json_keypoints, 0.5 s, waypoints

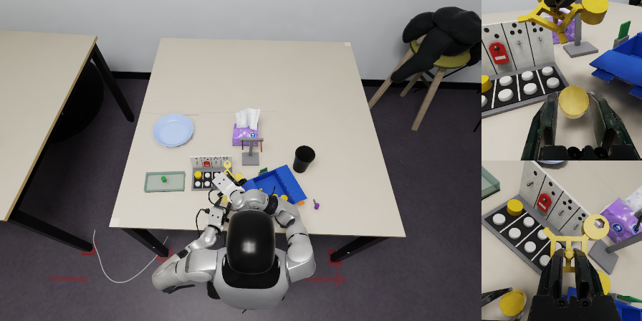R 327 88 143, 81 33 -49, 55 -72 42, 10. L 264 93 63, 94 -30 -14, -31 -95 -4, 29. Camera -117 40 1077, 48 0 -87, 2 -100 1
{"right": {"points": [229.7, 48.3, 202.1, 318.5, 98.4, 137.1, 334.8, 77.2, 149.6]}, "left": {"points": [150.5, 128.8, 79.3, 256.3, 69.6, 62.1, 271.4, 116.2, 64.1]}}

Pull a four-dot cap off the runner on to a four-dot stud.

{"right": {"points": [258.4, -28.2, 200.4, 350.9, 17.5, 138.3, 361.7, 3.0, 147.0]}, "left": {"points": [222.9, 137.5, 110.0, 320.4, 86.5, 61.3, 328.4, 104.8, 62.1]}}
